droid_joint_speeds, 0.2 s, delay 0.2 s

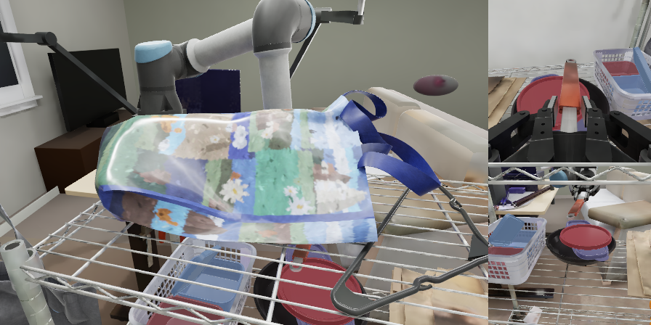R joints -110 -17 98 -194 -157 67, 530 -290 163, -17 -92 -36, -98 19 -2, 29. Camera 486 -923 559, -19 90 -39, 98 20 0

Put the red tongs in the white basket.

[-0.33, 0.07, 0.66, -1.22, 0.40, -0.66, 1.00]
